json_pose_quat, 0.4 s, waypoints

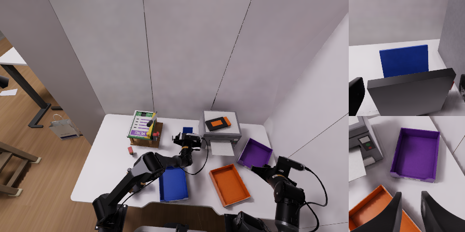R 195 -378 269, 63 -19 -75, -33 -94 -3, 20. L 460 -46 71, 94 -7 -34, -8 -100 -1, 100. Camera -99 12 972, 62 4 -79, 8 -100 2
{"right": {"position": [0.195, -0.378, 0.269], "rotation": [0.044, 0.921, -0.161, 0.352], "gripper": 0.020}, "left": {"position": [0.460, -0.046, 0.071], "rotation": [0.020, 0.819, -0.035, 0.573], "gripper": 0.100}}

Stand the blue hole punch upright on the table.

{"right": {"position": [0.180, -0.362, 0.268], "rotation": [0.035, 0.912, -0.146, 0.381]}, "left": {"position": [0.461, -0.043, 0.071], "rotation": [0.019, 0.819, -0.033, 0.573]}}
